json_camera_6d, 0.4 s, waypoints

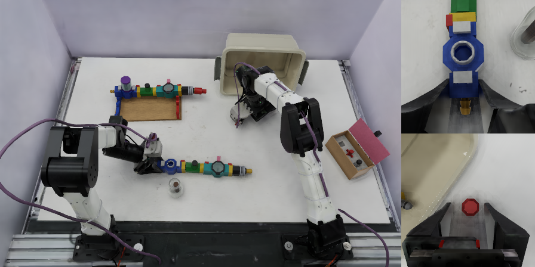R 260 -114 1166, 34 30 89, 53 72 -44, 53. L -135 108 1024, 86 28 43, -2 85 -52, 30. Camera 954, 1 -52 -85
{"right": {"position": [0.260, -0.114, 1.166], "rotation": [0.778, -0.622, -0.088, 0.530, 0.725, -0.440], "gripper": 0.053}, "left": {"position": [-0.135, 0.108, 1.024], "rotation": [0.511, -0.443, -0.737, -0.019, 0.851, -0.525], "gripper": 0.030}}

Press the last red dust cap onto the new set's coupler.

{"right": {"position": [0.261, -0.113, 1.168], "rotation": [0.777, -0.623, -0.087, 0.530, 0.724, -0.441], "gripper": 0.049}, "left": {"position": [-0.135, 0.108, 1.024], "rotation": [0.510, -0.446, -0.736, -0.016, 0.850, -0.526], "gripper": 0.000}}
